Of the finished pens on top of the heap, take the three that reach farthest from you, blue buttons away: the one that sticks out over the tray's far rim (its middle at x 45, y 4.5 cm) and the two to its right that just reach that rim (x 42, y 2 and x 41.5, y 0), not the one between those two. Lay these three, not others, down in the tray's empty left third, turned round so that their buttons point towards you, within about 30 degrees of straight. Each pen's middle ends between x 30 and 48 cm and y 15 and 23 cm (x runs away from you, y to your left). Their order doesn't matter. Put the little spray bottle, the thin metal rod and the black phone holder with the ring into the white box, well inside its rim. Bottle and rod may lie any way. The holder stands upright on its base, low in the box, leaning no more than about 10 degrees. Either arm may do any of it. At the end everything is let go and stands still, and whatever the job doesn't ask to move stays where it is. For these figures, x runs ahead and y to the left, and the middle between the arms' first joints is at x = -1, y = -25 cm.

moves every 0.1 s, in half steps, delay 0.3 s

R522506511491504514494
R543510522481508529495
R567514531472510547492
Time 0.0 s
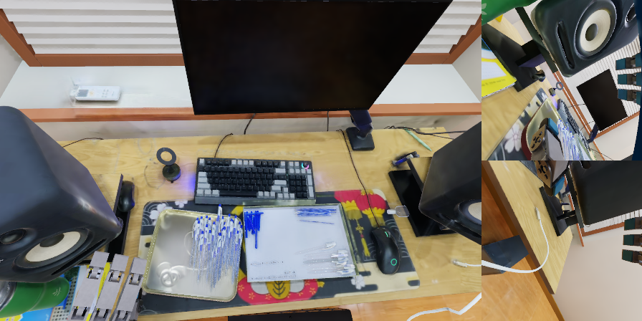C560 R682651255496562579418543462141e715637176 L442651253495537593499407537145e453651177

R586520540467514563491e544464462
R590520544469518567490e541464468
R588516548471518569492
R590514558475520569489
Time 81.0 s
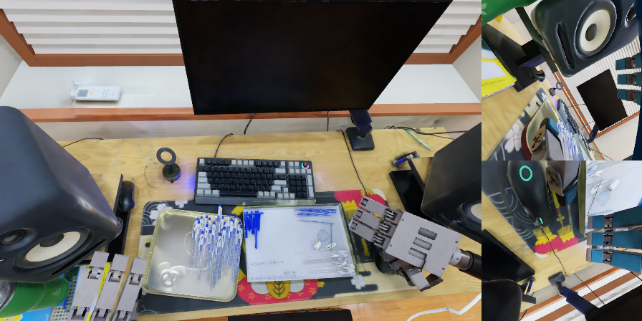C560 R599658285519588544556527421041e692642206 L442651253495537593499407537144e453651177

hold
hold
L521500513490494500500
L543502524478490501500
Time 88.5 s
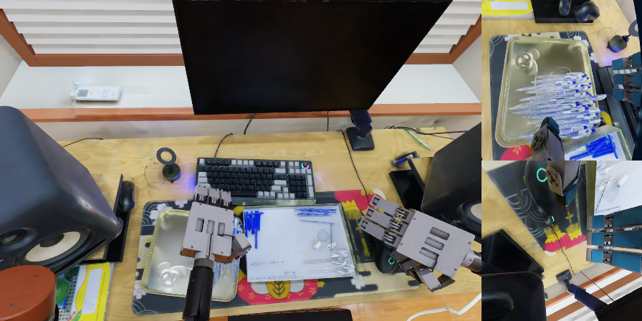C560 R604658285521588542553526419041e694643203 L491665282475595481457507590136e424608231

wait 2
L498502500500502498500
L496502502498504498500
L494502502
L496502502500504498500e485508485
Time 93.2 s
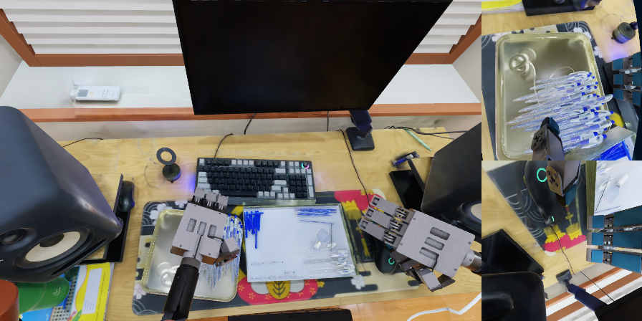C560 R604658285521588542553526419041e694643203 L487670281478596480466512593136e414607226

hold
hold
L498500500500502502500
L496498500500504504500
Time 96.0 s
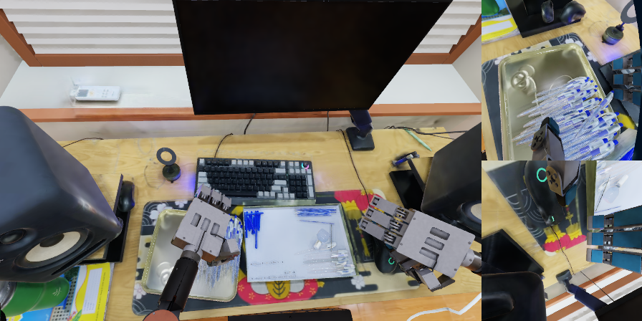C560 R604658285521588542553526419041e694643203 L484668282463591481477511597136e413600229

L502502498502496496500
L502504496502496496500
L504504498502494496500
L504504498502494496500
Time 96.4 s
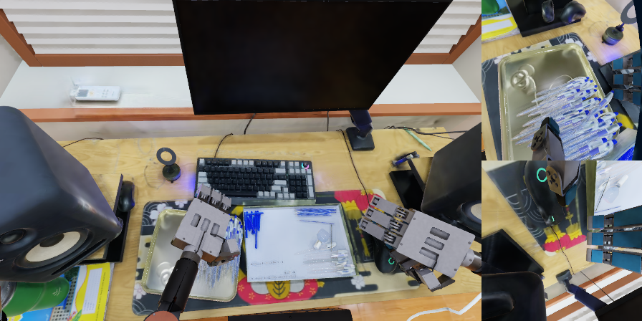C560 R604658285521588542553526419041e694643203 L484668282464591481477511597136e413601229

L504502498502496496500
L504502498502494496500
L502502500502496496500
L504502500502498496500
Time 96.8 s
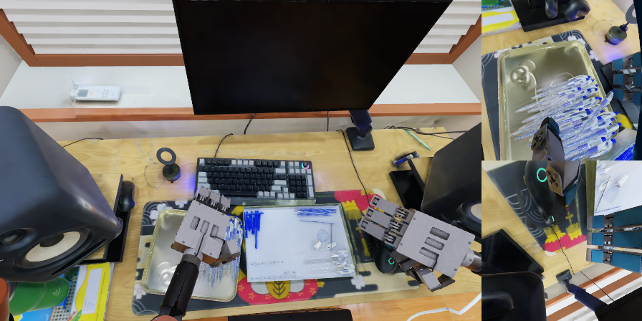C560 R604658285521588542553526419041e694643203 L485669281467592481474510596136e413603228

L502502500502494496500
L504502498502494496500
L506502498502496494500
L504502498502494494500
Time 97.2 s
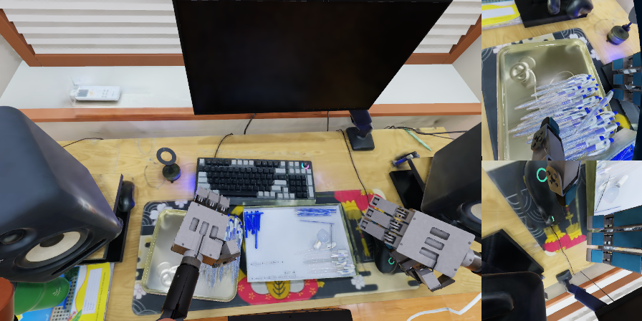C560 R604658285521588542553526419041e694643203 L486669281469593482472509595136e414605227

L502502500502494496500
L506504500502496496500
hold
L502500498502496498500
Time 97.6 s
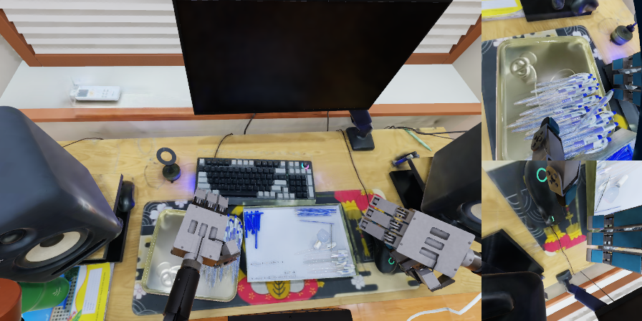C560 R604658285521588542553526419041e694643203 L486670281474595482467509594136e415607226

L504500500502494496500
L506502500502496494500
L504502500502494494500
L502502498502494496500
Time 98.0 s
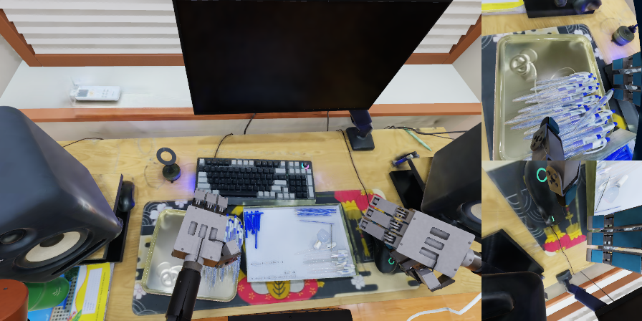C560 R604658285521588542553526419041e694643203 L487670281476595482465509593136e416609226

L504502498502496496500
L506502500502494496500
L504502500
L504502498502498496500
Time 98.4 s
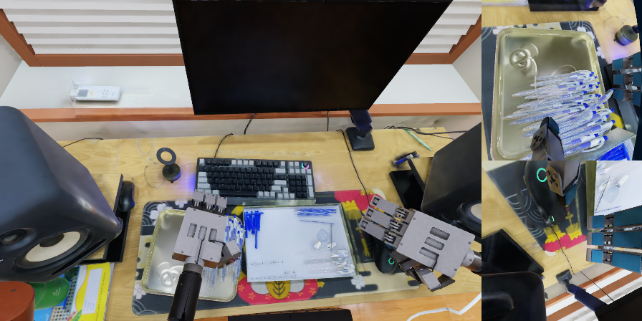C560 R604658285521588542553526419041e694643203 L488671281480596483462509592136e417611225

L504502500502496496500e504498504
L502502500502494496500e508500506
L500500500500500500500
L500500500500500500500
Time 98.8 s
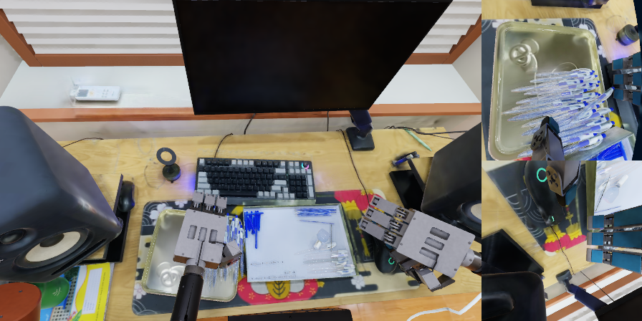C560 R604658285521588542553526419041e694643203 L489671281483597483459509591136e418613225

hold
hold
hold
hold
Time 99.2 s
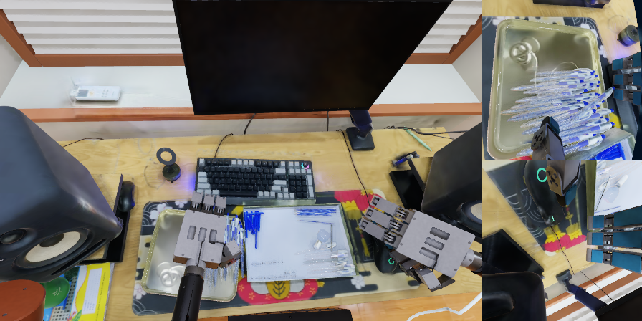C560 R604658285521588542553526419041e694643203 L489671281484597483458509590135e418612225

L502494500
L504490500498496498500
L506484504496492496500
L506480506496488494500
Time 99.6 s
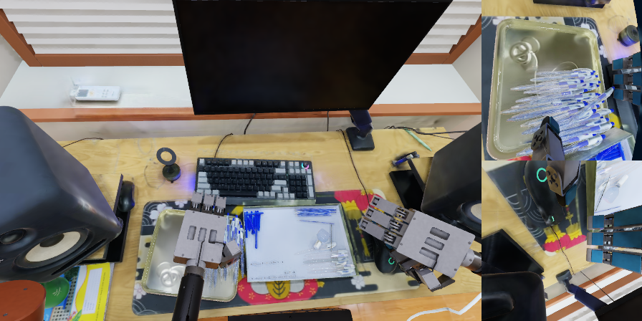C560 R604658285521588542553526419041e694643203 L489671281484597483458509590135e419612226

L504484510498480490500
L501490514503474486500
L500498508503480488500
L498504502498488494500
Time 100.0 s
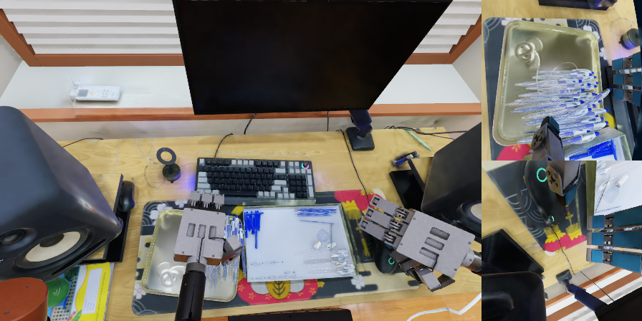C560 R604658285521588542553526419041e694643203 L490668282489597480452513587135e421613226

L498502502498494498500
hold
hold
hold
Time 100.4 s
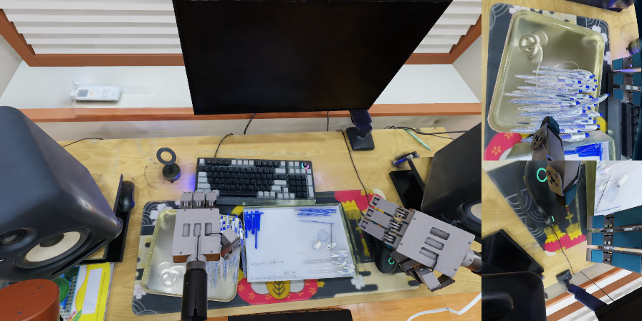C560 R604658285521588542553526419041e694643203 L489668283498598479442516580135e424616226

L500502498
L500504498502496498500
L500504498
L502502498500496500500
L502502498
